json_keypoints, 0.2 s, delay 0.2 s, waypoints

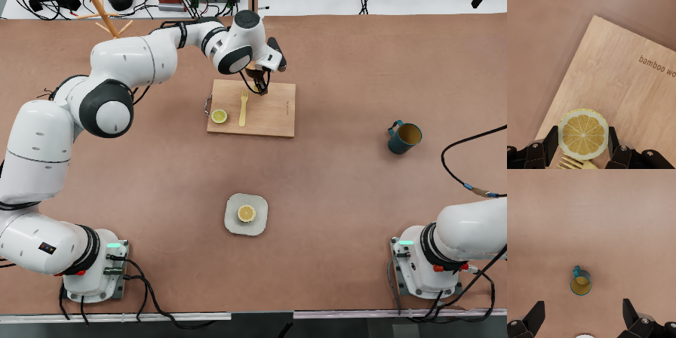R 520 -567 476, -6 2 -100, 2 -100 -2, 88. L 593 -10 63, 8 -12 -99, -94 -34 -4, 57. Camera -108 18 1029, 36 0 -93, -1 -100 0
{"right": {"points": [527.7, -569.1, 596.2, 519.4, -513.0, 477.4, 521.4, -621.3, 475.6]}, "left": {"points": [582.9, 4.3, 181.3, 556.9, -23.2, 61.1, 629.1, 2.8, 64.1]}}

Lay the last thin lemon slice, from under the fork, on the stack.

{"right": {"points": [527.6, -569.1, 596.3, 519.3, -513.1, 477.5, 521.4, -621.3, 475.6]}, "left": {"points": [441.1, 32.3, 198.7, 422.0, 10.8, 77.8, 482.6, 33.4, 81.6]}}
